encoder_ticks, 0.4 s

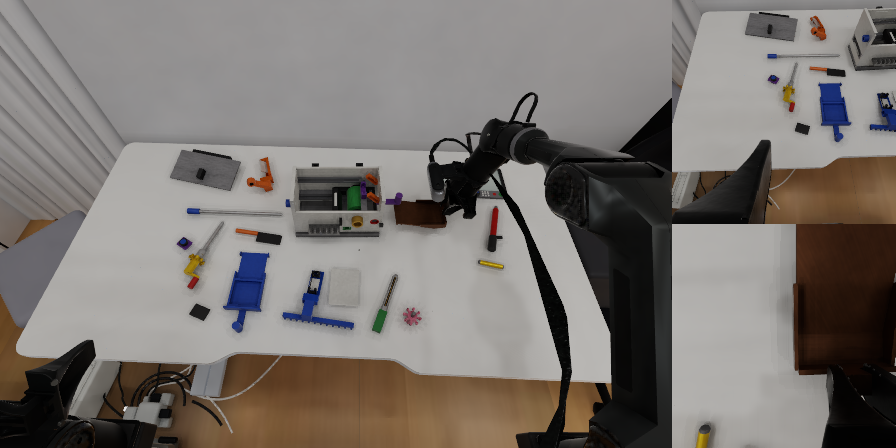R joints 2 148 -112 14 55 -101, 486 -249 54, 1 18 -98, 100 5 1, 16. L joints -2 -2 -28 1 73 -3, 84 305 340, 76 0 -65, -2 -100 -2, 100. Camera 22 -2 684, 54 2 -84, 3 -100 0
2073,3734,778,2203,2678,895,16,2025,2021,1724,2062,2876,2010,100

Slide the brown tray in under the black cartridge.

2056,3795,703,2317,2727,832,0,2025,2021,1724,2062,2876,2010,100
